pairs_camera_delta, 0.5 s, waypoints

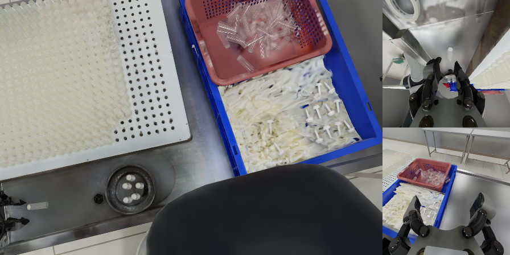R 428 -137 721, -54 -74 39, 83 -56 9, 121. L -406 198 853, 32 14 94, -8 -98 18, 28. Camera 936, 0 -18 -98

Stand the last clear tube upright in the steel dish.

L: position x=-1 y=+0 z=+48 rotation rx=+0.4 ry=+0.4 rz=-2.4 grip=-1
